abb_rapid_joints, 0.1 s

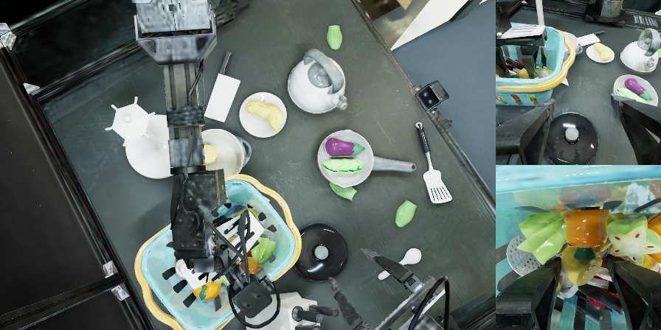R joints -26 43 -33 13 74 -37, 200 61 59, -15 17 -97, 98 16 -13, 45. L joints 9 -43 74 -4 -12 -2, 54 175 173, 16 -93 -34, -97 -21 12, 59. Camera 162 39 759, -9 -15 -99, -86 50 0
T_ROB_R: MoveAbsJ [-25.9,43.4,-33.1,12.8,74.0,-36.6], vmax, fine, tool0;
T_ROB_R: g_MoveTo 45.5;
T_ROB_L: MoveAbsJ [9.4,-43.0,73.6,-4.4,-11.6,-2.2], vmax, fine, tool0;
T_ROB_L: g_MoveTo 59.2;

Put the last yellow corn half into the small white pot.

T_ROB_R: MoveAbsJ [-25.5,43.7,-32.4,13.0,73.6,-36.6], vmax, fine, tool0;
T_ROB_R: g_MoveTo 45.9;
